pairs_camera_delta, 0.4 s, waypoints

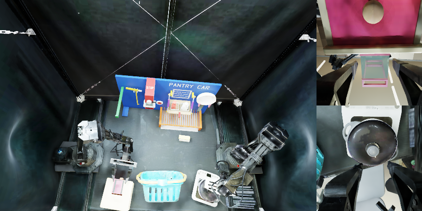R 297 449 985, -4 44 90, 96 25 -8, 40. L -213 416 1022, -15 93 -33, 99 16 0, 58. Camera 1244, 5 -44 -89

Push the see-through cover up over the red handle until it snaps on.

R: position x=+0 y=+0 z=+1 rotation rx=+0.0 ry=+0.1 rz=+0.0 grip=+1 | L: rotation rx=+0.1 ry=+0.5 rz=+0.1 grip=-58
